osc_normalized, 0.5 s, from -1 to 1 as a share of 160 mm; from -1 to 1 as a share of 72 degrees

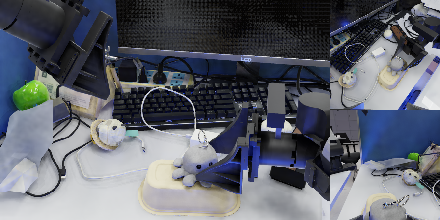R 224 -49 78, 14 99 -6, 99 -14 2, 74. L 158 127 266, 51 -59 -63, -76 -66 0, 74. Camera -344 -25 541, 84 7 -53, 9 -100 0

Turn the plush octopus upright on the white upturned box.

[-0.006, -0.048, 0.205, -0.070, 0.011, -0.003, -0.99, 0.000, 0.000, 0.000, 0.000, 0.000, 0.000, -1.00]
